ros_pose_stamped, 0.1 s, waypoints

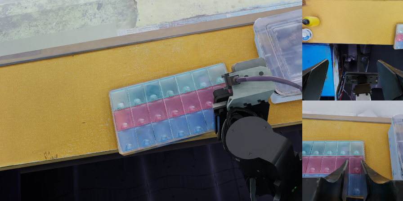R 273 -100 65, 96 10 -25, 9 -100 -2, 22. L 280 303 316, 49 3 -87, 1 -100 -3, 87. Camera 3 -7 712, 39 5 -92, -13 -99 -10
right_pose: {position: {x: 0.2733, y: -0.0997, z: 0.0647}, orientation: {x: -0.791, y: -0.030, z: -0.610, w: 0.038}}
right_gripper: {position: 0.0216}
left_pose: {position: {x: 0.2796, y: 0.3032, z: 0.3161}, orientation: {x: -0.968, y: -0.001, z: -0.252, w: 0.015}}
left_gripper: {position: 0.0870}

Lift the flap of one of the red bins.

right_pose: {position: {x: 0.2727, y: -0.1011, z: 0.0572}, orientation: {x: -0.794, y: -0.036, z: -0.606, w: 0.031}}
right_gripper: {position: 0.0212}
